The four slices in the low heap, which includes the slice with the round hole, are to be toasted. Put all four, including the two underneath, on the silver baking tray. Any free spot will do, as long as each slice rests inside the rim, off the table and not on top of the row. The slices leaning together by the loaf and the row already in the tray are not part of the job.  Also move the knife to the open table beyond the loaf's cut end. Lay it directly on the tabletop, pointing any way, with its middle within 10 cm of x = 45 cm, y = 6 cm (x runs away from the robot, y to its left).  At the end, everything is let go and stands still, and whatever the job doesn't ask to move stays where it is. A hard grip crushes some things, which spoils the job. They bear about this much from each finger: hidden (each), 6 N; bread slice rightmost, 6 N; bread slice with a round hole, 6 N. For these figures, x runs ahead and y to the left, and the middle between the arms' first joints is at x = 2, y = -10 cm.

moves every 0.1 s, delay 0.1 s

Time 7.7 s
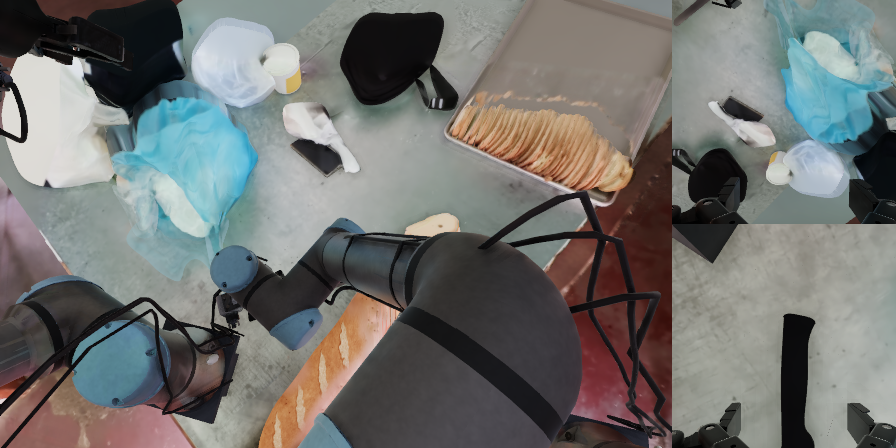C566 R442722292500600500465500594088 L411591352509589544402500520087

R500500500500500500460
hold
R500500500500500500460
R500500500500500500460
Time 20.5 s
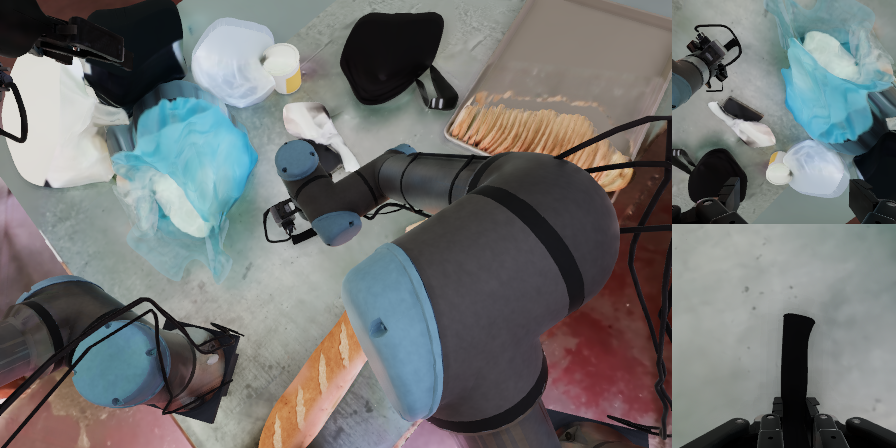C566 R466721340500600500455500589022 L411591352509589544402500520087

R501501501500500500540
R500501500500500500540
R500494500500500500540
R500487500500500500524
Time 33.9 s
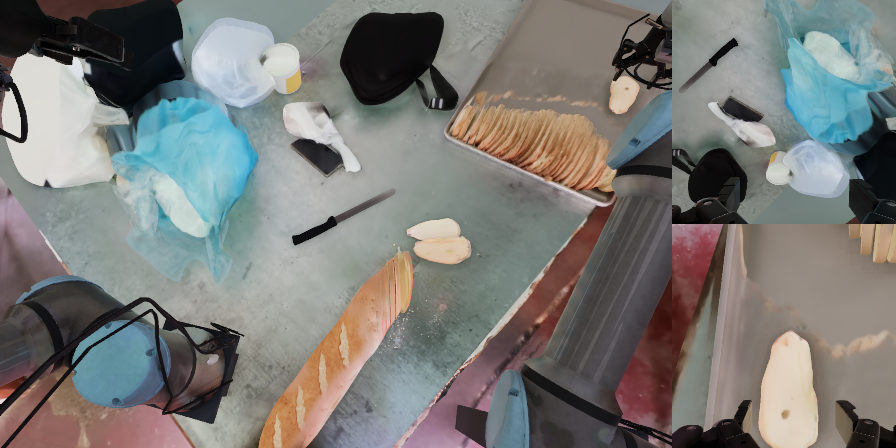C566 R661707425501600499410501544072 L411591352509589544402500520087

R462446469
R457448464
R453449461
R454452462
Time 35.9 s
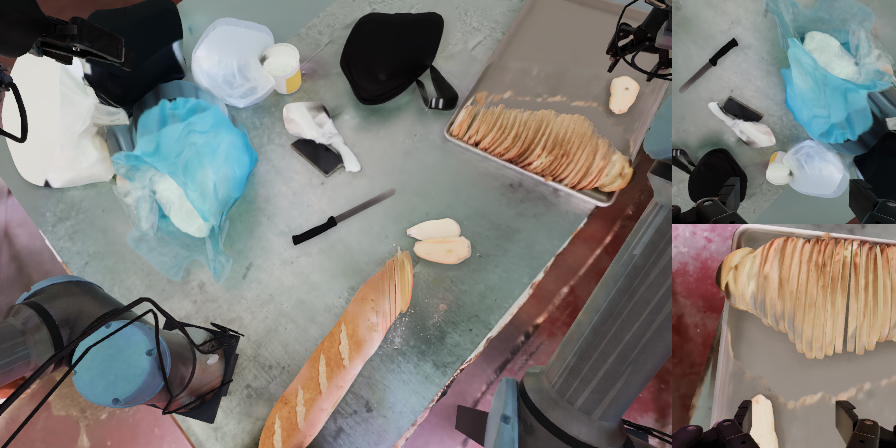C566 R641682407501600500410501544072 L411591352509589544402500520087

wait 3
R497500499
R489503499500502500500
R478507498501505500500
R463511496502508499500
R448517493503512499500
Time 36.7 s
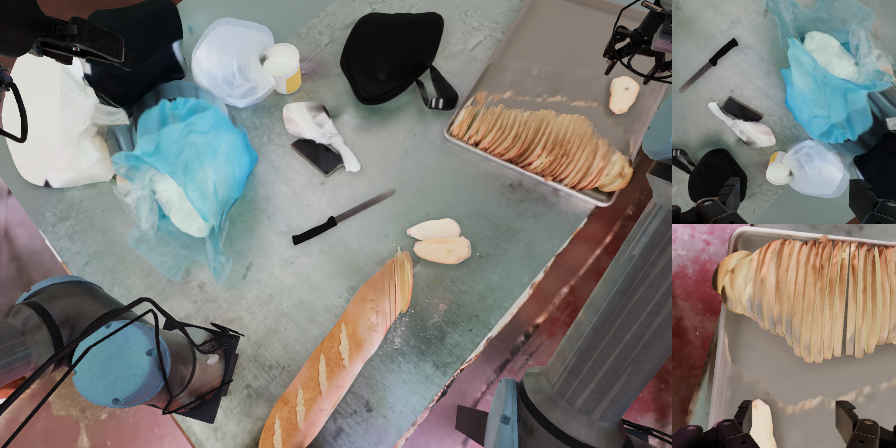C566 R638684406501600499411501546072 L411591352509589544402500520087

R434522488503515499500
R420527481504518499500
R409530473504521500500
R399533464505524500500
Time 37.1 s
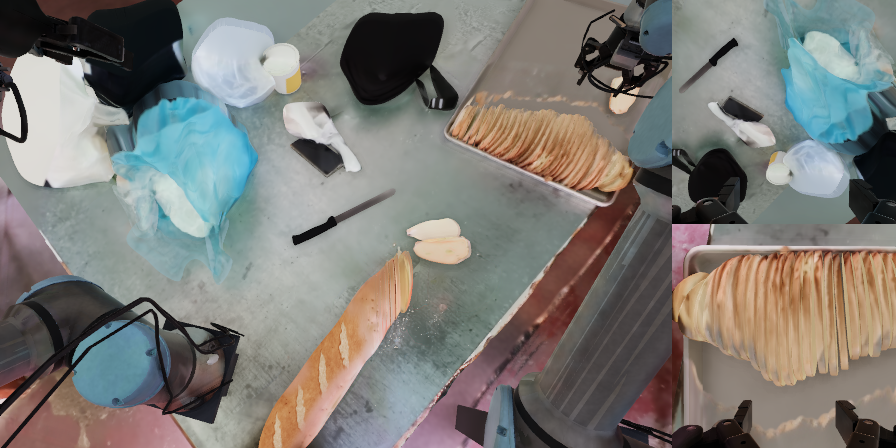C566 R621690403502600501418501557072 L411591352509589544402500520087

R392534453506526501500
R388534442506527501500
R414525452505521501500
R413525444505522501500
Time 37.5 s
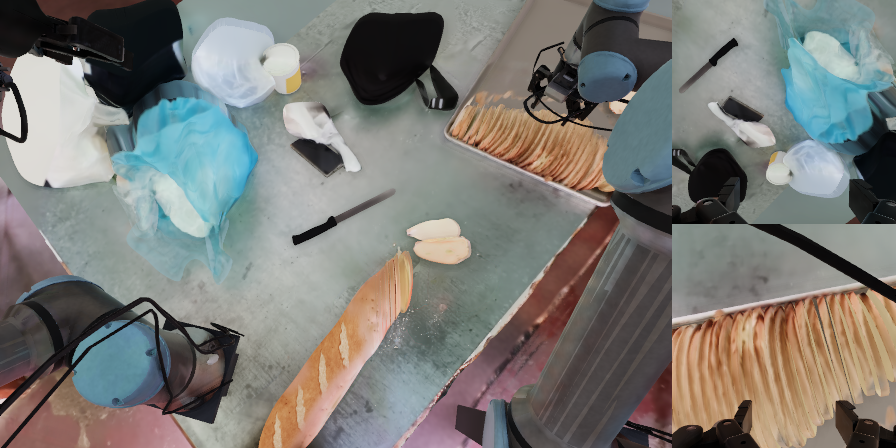C566 R596698391502600505432498573072 L411591352509589544402500520087

R413524435505523502500
R407525422505525503500
R404524410506527504500
R427517428505521503500
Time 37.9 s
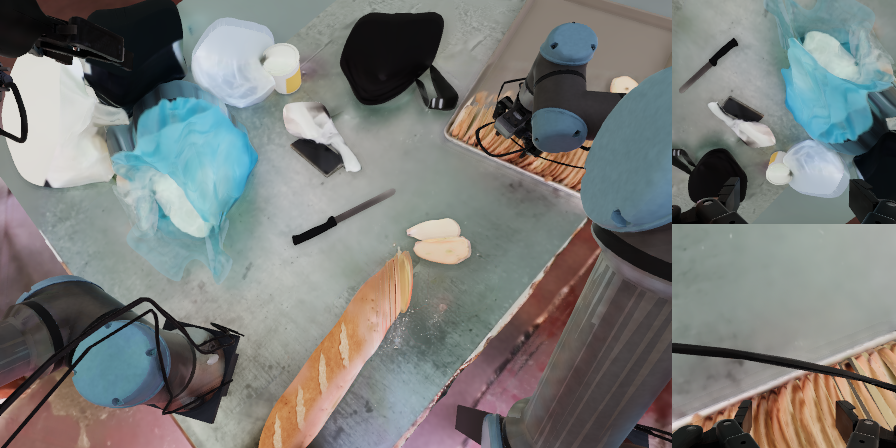C566 R575705375502600509447494585072 L411591352509589544402500520087

R430515422505521503500
R435513418504521504500
R436512410504522504500
R439510406504522505500
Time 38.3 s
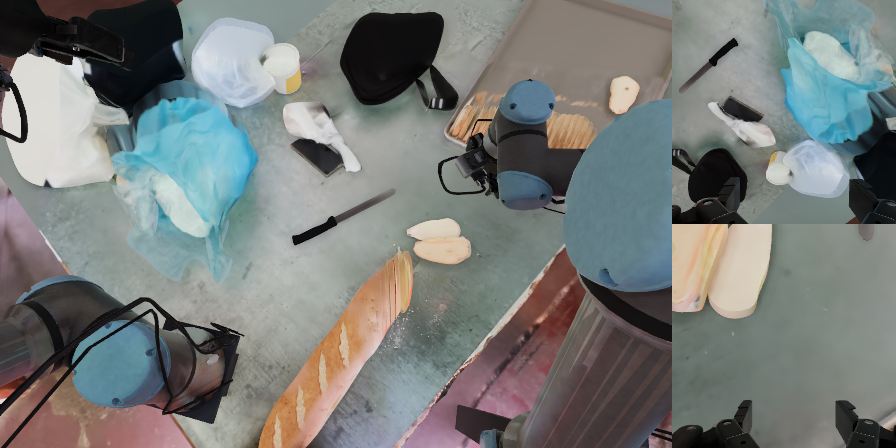C566 R558709355501599512464489593072 L411591352509589544402500520087

R445507407504521505500
R453505413504519505500
R462503424503517504500
R471501437503514504500
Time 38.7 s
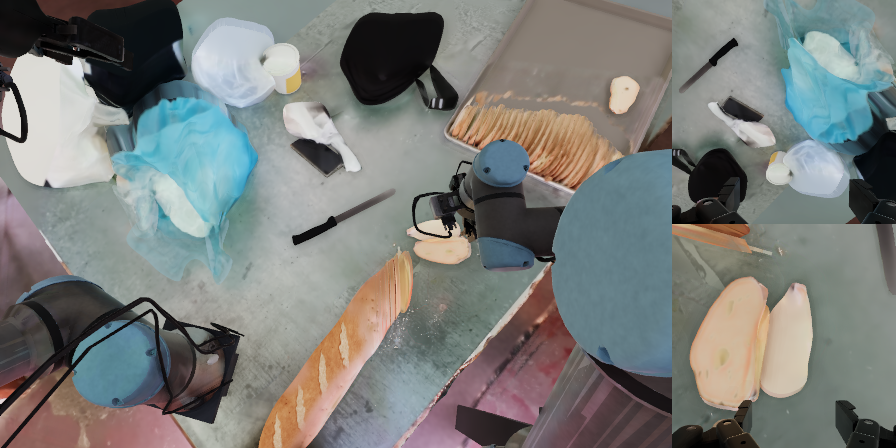C566 R545711333499599515481485597072 L411591352509589544402500520087

R480500455502510503500
R488499471501506502500
R493499484501503501500
R496499492
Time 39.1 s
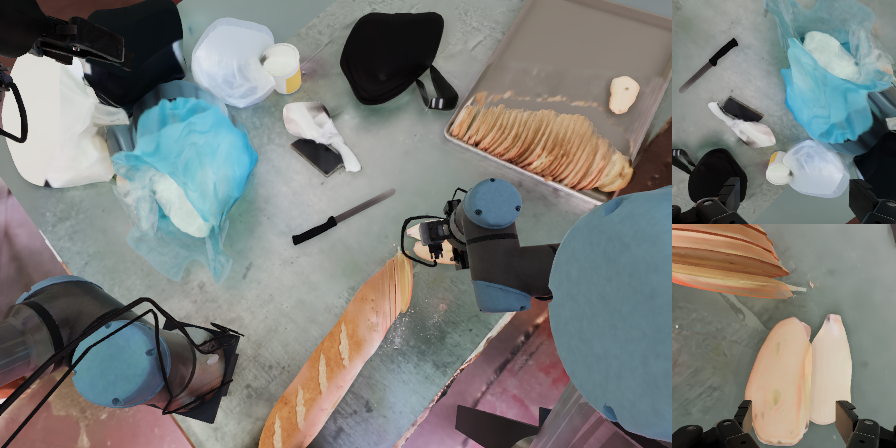C566 R541711323498599516489484598072 L411591352509589544402500520087

R498499497
R499499499
R499499501
hold
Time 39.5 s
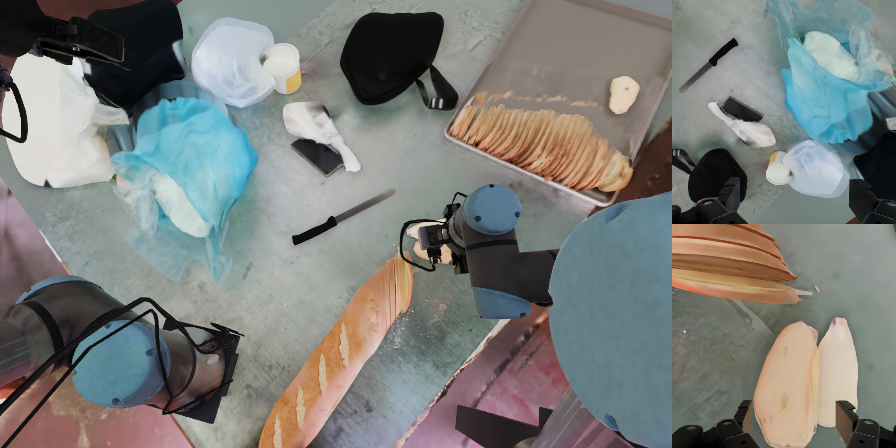C566 R540711322498599516489484598072 L411591352509589544402500520087

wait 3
R500509501
R500526500
R500536498
R500532497
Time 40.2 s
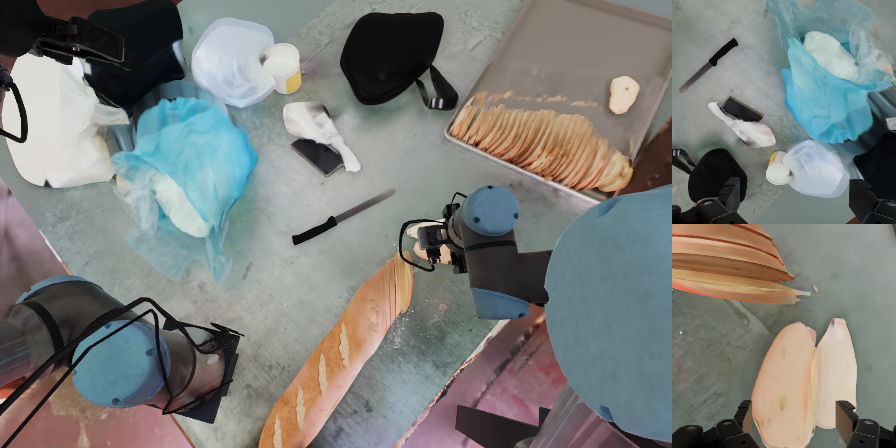C566 R540714322498599517489483598072 L411591352509589544402500520087

R500524497
R500514497
R500508498
R501505498
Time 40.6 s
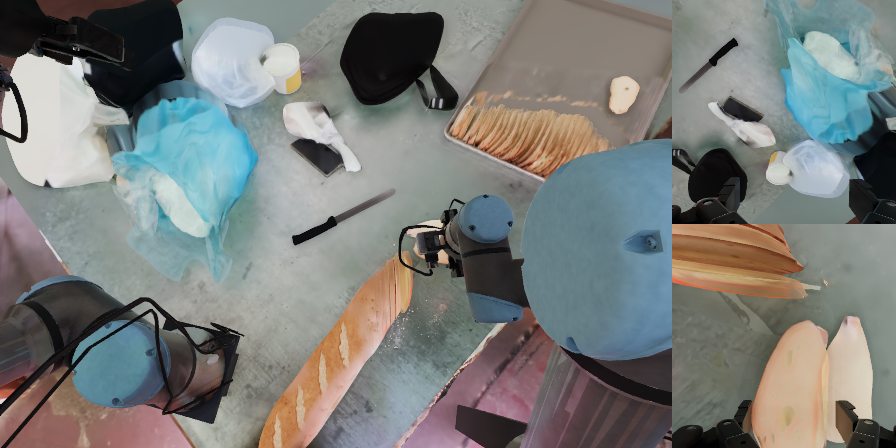C566 R540719322498599517489483598072 L411591352509589544402500520087

R501503498
R501502498
R500501498
hold
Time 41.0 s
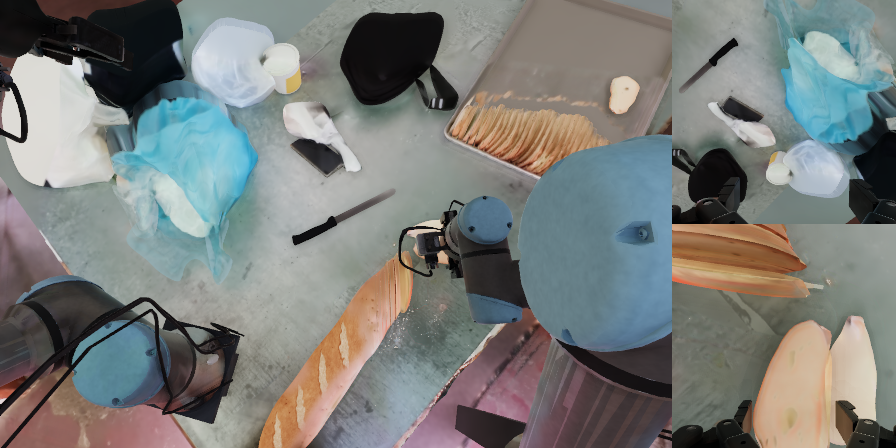C566 R540720322498599517489483598072 L411591352509589544402500520087

hold
hold
hold
R500499501501501500485
R500499501501501500485
